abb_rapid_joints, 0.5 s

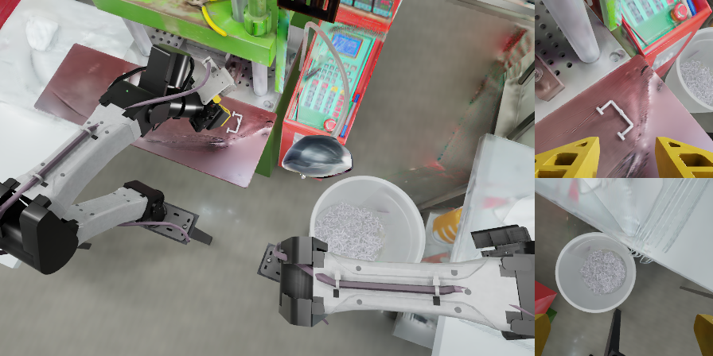R joints -72 77 97 -83 -5 -11, 101 -464 306, 23 -41 -89, -86 -51 1, 94. L joints -6 62 45 -37 19 23, 278 117 154, 53 -38 -76, -59 -81 0, 34. Camera -20 -116 827, 25 10 -96, 36 -93 0
T_ROB_R: MoveAbsJ [-71.7,77.2,96.9,-82.6,-4.5,-10.9], vmax, fine, tool0;
T_ROB_R: g_MoveTo 94.0;
T_ROB_L: MoveAbsJ [-6.3,62.2,44.9,-36.6,19.4,23.4], vmax, fine, tool0;
T_ROB_L: g_MoveTo 33.8;

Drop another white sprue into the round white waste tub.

T_ROB_L: MoveAbsJ [-7.5,76.0,35.3,-16.8,18.6,25.3], vmax, fine, tool0;
T_ROB_L: g_MoveTo 34.0;
